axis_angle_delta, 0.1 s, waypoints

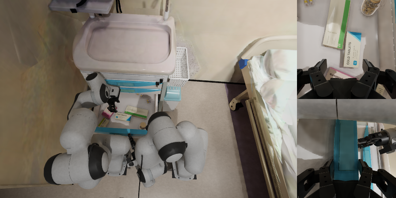R 98 150 169, 88 48 9, -9 -1 100, 49. L 287 258 238, -8 -28 -96, -100 4 7, 72. Camera -174 28 1250, 47 1 -88, 6 -100 2

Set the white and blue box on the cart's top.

right position: -1.3 0.4 -0.1; rotation: -0.27 0.32 0.91 1.6; gripper: 0.9
left position: -1.3 -0.8 -3.4; rotation: -0.94 0.17 -0.29 7.0; gripper: 7.2
